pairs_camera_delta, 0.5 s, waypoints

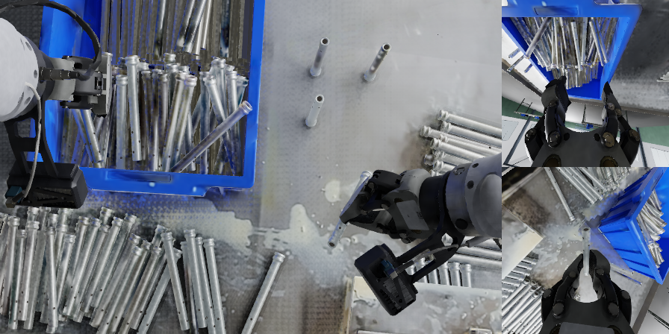R 120 53 857, -68 13 72, -54 -76 -36, 10. L -188 -86 766, 15 -5 99, -99 -4 15, 60. Camera 968, 0 -16 -99

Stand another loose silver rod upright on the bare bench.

R: position x=+38 y=-73 z=+23 rotation rx=-11.4 ry=-16.1 rz=+23.7 grip=-10 | L: position x=+0 y=+0 z=+0 rotation rx=+0.0 ry=+0.0 rz=+0.1 grip=+1
